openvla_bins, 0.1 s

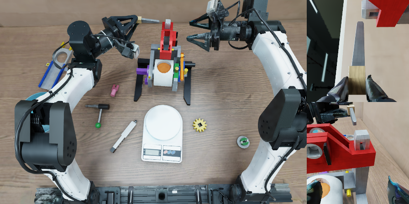R 124 -228 642, -94 -10 32, 21 -92 33, 60. L -61 -257 632, 77 -61 19, 2 32 95, 16. Camera 792, -1 -35 -94

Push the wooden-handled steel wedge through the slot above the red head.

128 128 128 128 128 128 170 128 128 127 129 128 128 0
